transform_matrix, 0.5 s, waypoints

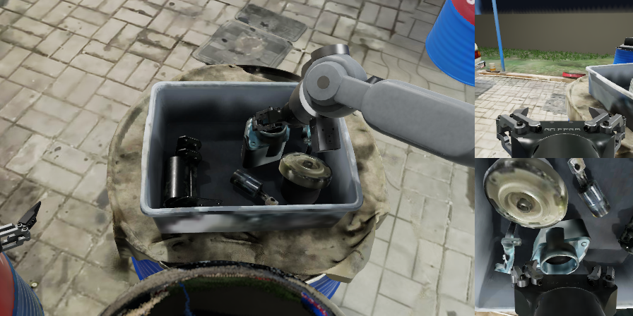R 621 -127 90, 44 22 -87, -22 97 13, 78. L 424 338 148, 92 -27 -28, -27 -96 1, 102. Camera -1 4 848, 58 -6 -81, -3 -100 5
right matrix: -0.874 -0.216 0.436 0.621 -0.131 0.967 0.217 -0.127 -0.468 0.132 -0.874 0.090; gripper: 0.078
left matrix: 0.270 -0.274 0.923 0.424 -0.064 -0.962 -0.267 0.338 0.961 0.013 -0.278 0.148; gripper: 0.102

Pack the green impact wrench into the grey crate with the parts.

right matrix: -0.872 -0.216 0.439 0.626 -0.133 0.968 0.211 -0.127 -0.470 0.126 -0.874 0.086; gripper: 0.027
